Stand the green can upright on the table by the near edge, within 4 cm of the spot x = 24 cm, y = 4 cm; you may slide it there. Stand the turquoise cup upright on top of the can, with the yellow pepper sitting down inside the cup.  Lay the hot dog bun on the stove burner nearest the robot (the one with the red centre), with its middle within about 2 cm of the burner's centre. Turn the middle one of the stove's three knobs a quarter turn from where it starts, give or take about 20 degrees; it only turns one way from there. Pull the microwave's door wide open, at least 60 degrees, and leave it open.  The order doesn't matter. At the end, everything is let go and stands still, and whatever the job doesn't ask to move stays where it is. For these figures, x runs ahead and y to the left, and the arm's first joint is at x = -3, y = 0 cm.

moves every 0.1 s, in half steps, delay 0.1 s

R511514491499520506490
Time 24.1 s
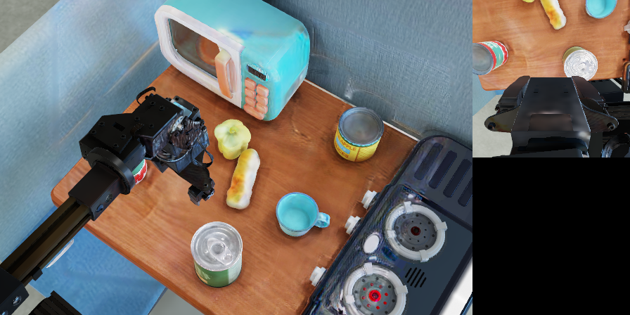C562 R483670331503600508428496569048

R518528484499538512490
R531544470496562519494
R540554465495580525500
R547560458493588527500
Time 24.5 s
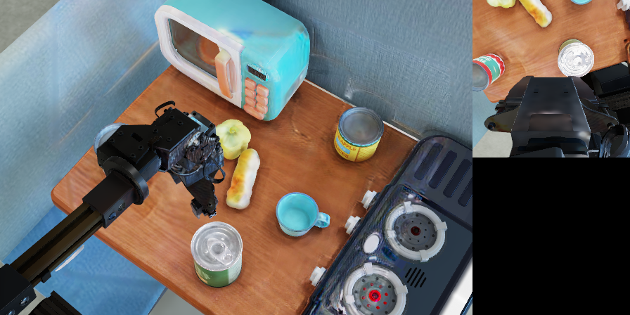C562 R487675327498600506453494588039

R551562458495590525500
R549562456495590525500
R547558458495588527500
R542552463497578525500
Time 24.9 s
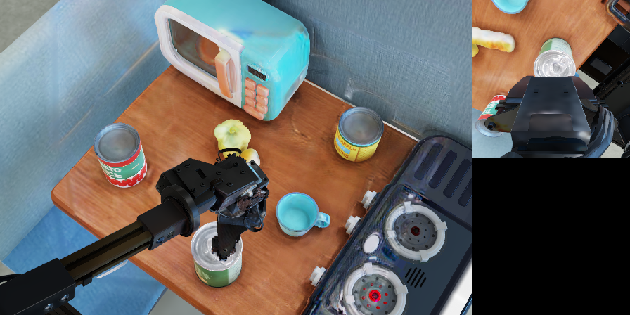C562 R497686319486599507514495599039

R538546465498568518500
R527534475500550514500
R518524484499534510500
R509516493501518506500
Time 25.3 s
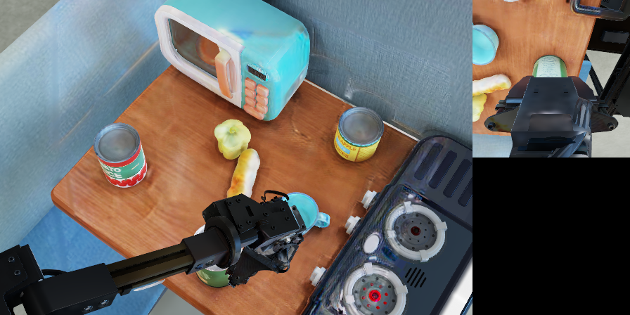C562 R503694313479597511553501585039

R502508500502506504500
R500504504
R500504502
R498504502
R500502504
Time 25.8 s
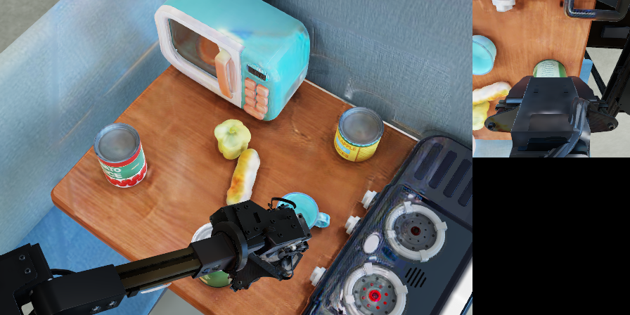C562 R504695312478597512557503582039

hold
hold
hold
hold
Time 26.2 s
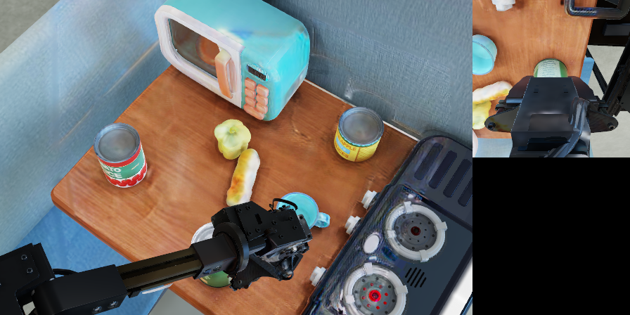C562 R504695312478597513558503582039

R497526504502496498500
R495550509502490498500
R491572505498492502500
R492584503
R486566504
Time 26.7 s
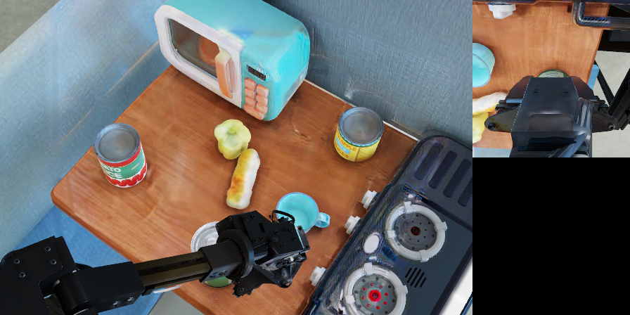C562 R505705313480597514556500583039

R481546506
R478516517500498500500
R474496521
R457492531
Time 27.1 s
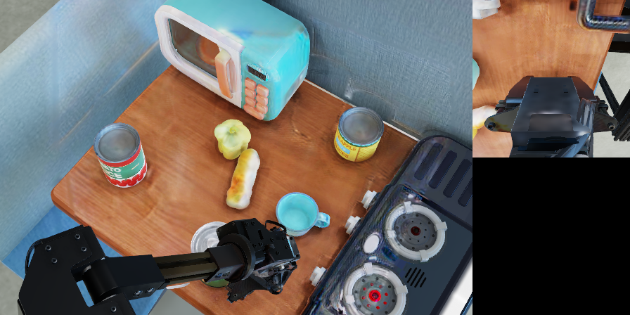C562 R502713314479597513556501583039

R446494541
R435496546
R431494548502494498500
R442494541502494498500
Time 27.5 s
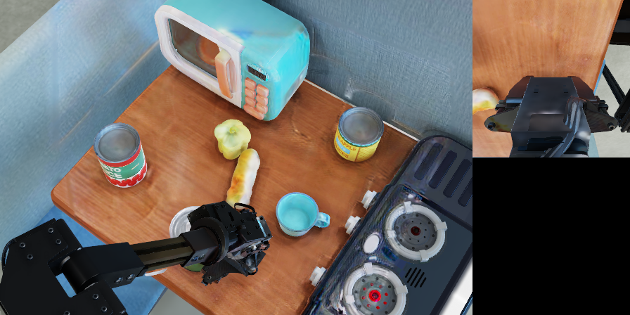C562 R493713320479597513558501582039

R450494536502492500500
R469494524502494500500
R485496512
R493496505
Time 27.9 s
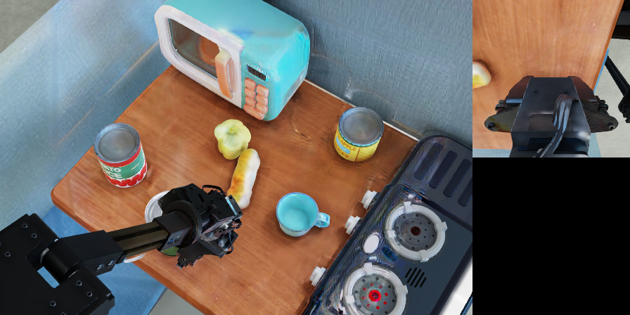C562 R486713326479597513556501583039

R496496502
R496496502
R496498502
R497496504
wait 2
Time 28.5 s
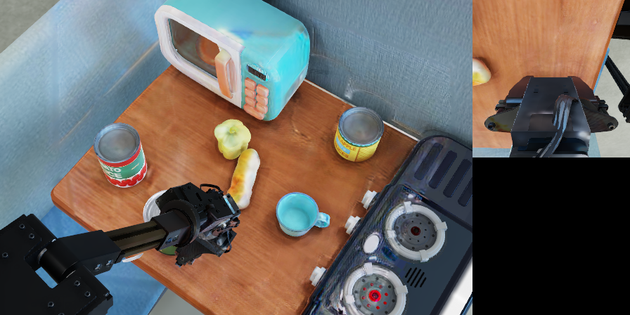C562 R486713326479597513555500583039

hold
hold
R517492488498500500485
R532482478498500500485
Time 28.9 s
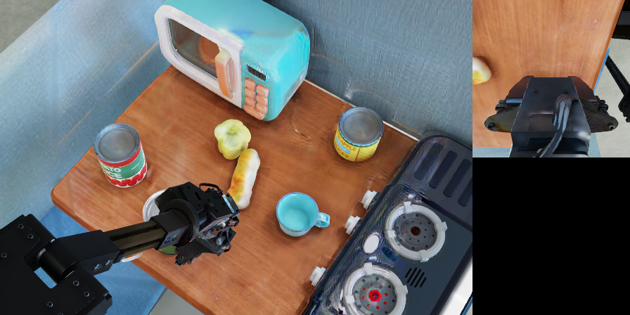C562 R485713326479597514555500583036

R530456478498502500491
R524430485
R522428501499496494500
R526436513497490492500
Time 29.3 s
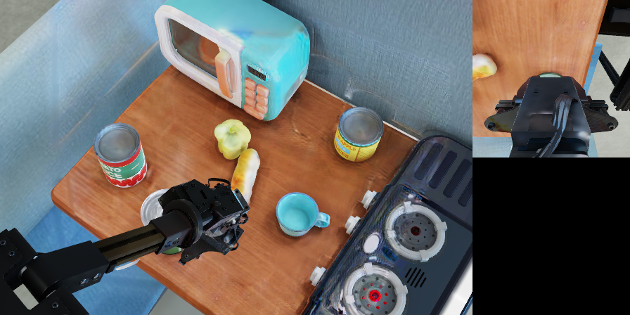C562 R488703324477596513555502583024

R556470530489476489500
R584502542482464488500
R603522554476458489500
R612532559473454489500
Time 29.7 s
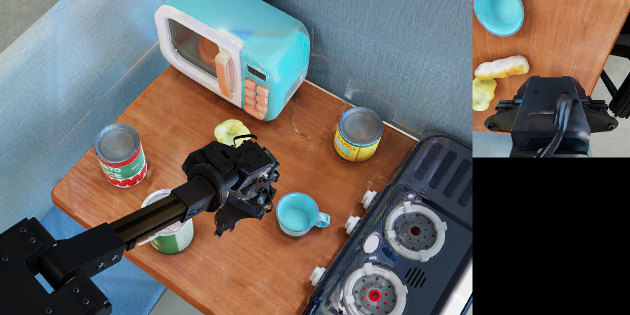C562 R501696331484599504542503591024

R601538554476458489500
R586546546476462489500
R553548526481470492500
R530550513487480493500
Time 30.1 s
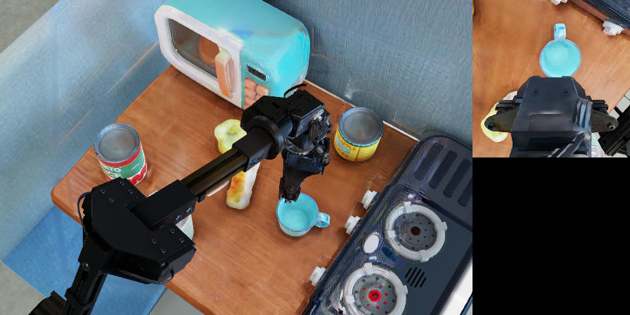C562 R519700342495599487516513598024

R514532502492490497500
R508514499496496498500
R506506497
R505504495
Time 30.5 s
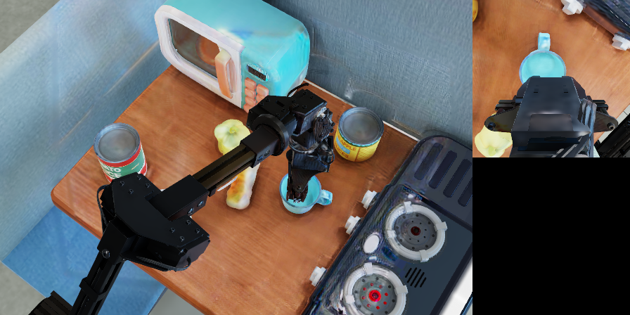C562 R521705343496598483510517598024

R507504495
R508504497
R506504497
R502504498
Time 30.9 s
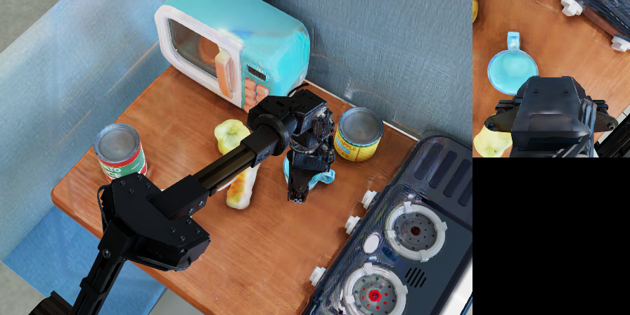C562 R521705343497598482510518598024

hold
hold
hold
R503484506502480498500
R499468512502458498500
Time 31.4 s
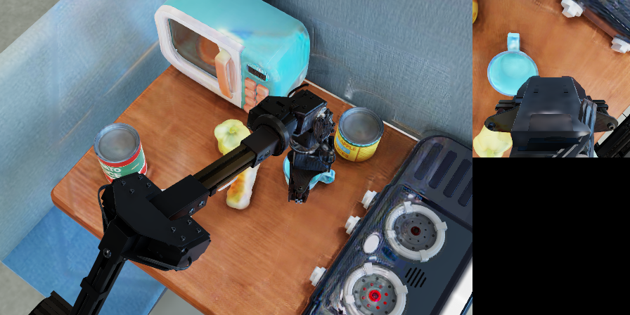C562 R522705343497598482506518598024

R496478533500434500500
R491492556500416502500
R490504566500420500500
R487518564498430500500
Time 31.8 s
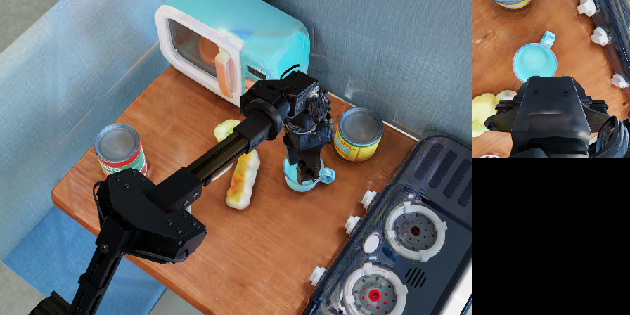C562 R522701350507599485458517589024

R490516548500448500500
R490514531498468500500
R494506517500484500500
R497502506
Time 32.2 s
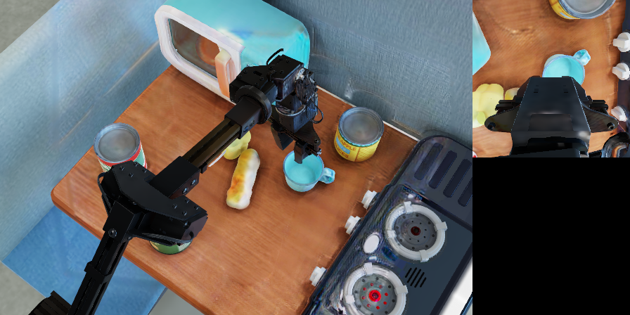C562 R520704358511599487432517571024

hold
hold
hold
R498524498498502500500
R495552495496504502500
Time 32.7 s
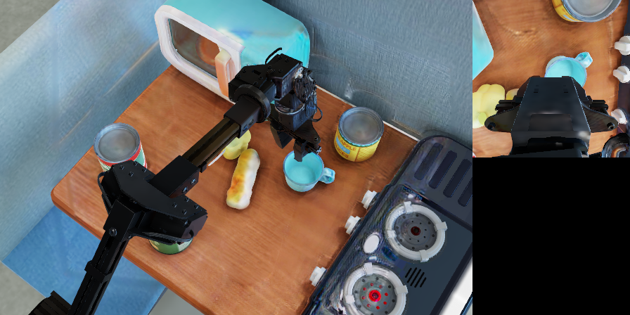C562 R520704359512599488431517570024

R495556493
R495550493
R498526496
R500508498
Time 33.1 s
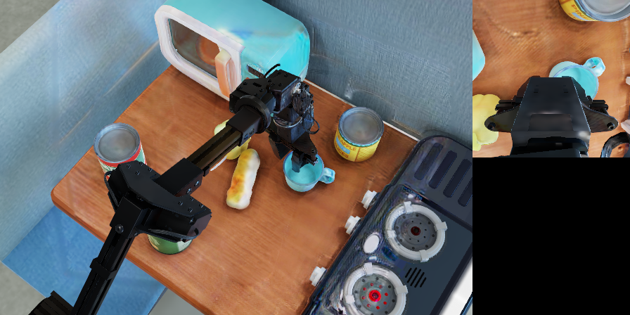C562 R520713359511598487431517570024

hold
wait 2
R498502498
hold
hold
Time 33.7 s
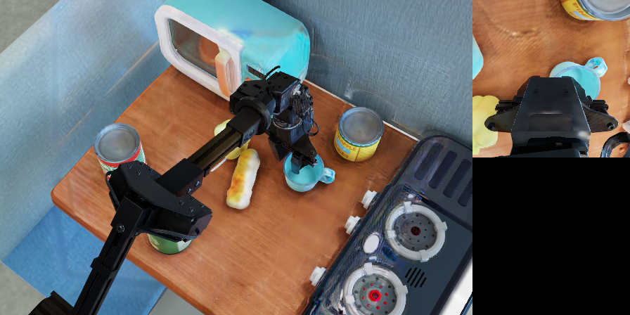C562 R520713359511598487431517570024

R500502498500500500476
R500500498500500500476
R498500500500500500489
R500500500500500500495
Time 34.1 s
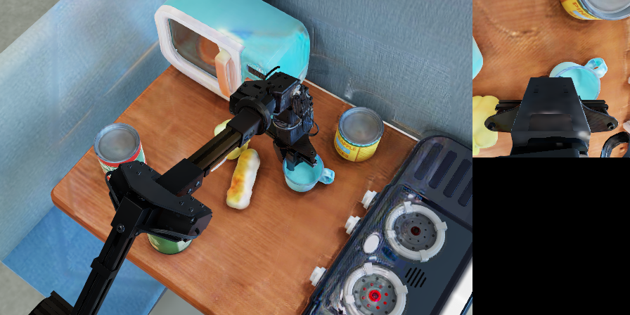C562 R520714359511598486431517571005

R500498500500500500495
R500500498500500500495
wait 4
R502466502502498498495
R504432503
